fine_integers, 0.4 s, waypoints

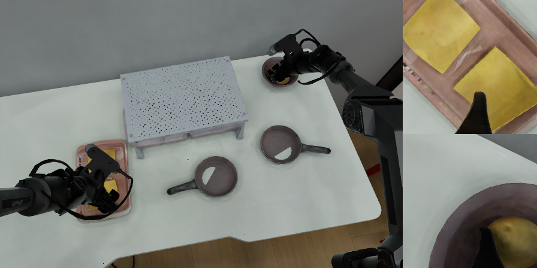R 623 -331 39, 55 23 -80, 45 -89 5, 48. L 305 231 111, 29 -9 -95, -71 -69 -15, 67. Camera 63 28 859, 41 -8 -91, -19 -98 0
62339,-33079,3923,-28132,-6878,-9428,4783,30513,23138,11058,-28241,12216,-4750,6683

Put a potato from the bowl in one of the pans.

62263,-32938,2660,-28130,-7049,-9425,4882,37454,25000,10660,-30307,3925,-1213,8214
